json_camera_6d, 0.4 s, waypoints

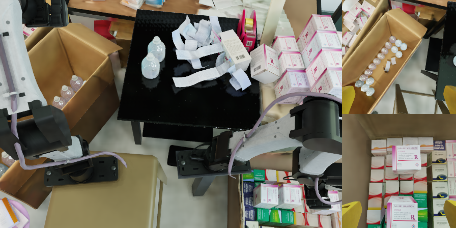R 465 228 989, 53 39 76, -6 90 -42, 86. L -307 -218 724, -8 -7 99, 100 -6 8, 94. Camera 895, 4 -42 -91
{"right": {"position": [0.465, 0.228, 0.989], "rotation": [0.849, -0.179, -0.497, -0.058, 0.904, -0.424], "gripper": 0.086}, "left": {"position": [-0.307, -0.218, 0.724], "rotation": [-0.058, -0.996, -0.070, 0.995, -0.063, 0.077], "gripper": 0.094}}

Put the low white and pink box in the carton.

{"right": {"position": [0.429, 0.205, 0.933], "rotation": [0.887, -0.148, -0.437, -0.060, 0.903, -0.426], "gripper": 0.087}, "left": {"position": [-0.307, -0.218, 0.724], "rotation": [-0.058, -0.996, -0.071, 0.995, -0.063, 0.077], "gripper": 0.094}}
